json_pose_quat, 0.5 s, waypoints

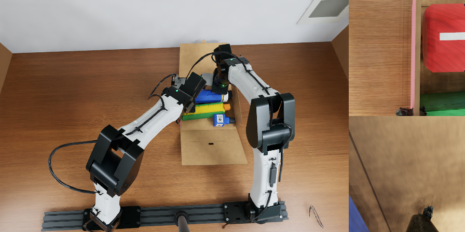R 507 -181 28, 26 0 -96, 94 -24 26, 0. L 406 -13 76, 42 -1 -91, -2 -100 0, 2. Camera 68 20 797, 37 -1 -93, -4 -100 -1
{"right": {"position": [0.507, -0.181, 0.028], "rotation": [0.083, 0.781, 0.611, 0.105], "gripper": 0.000}, "left": {"position": [0.406, -0.013, 0.076], "rotation": [0.000, 0.976, -0.011, 0.217], "gripper": 0.002}}

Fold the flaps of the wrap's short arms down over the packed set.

{"right": {"position": [0.505, -0.181, 0.038], "rotation": [0.083, 0.781, 0.610, 0.109]}, "left": {"rotation": [0.000, 0.976, -0.012, 0.216], "gripper": 0.000}}
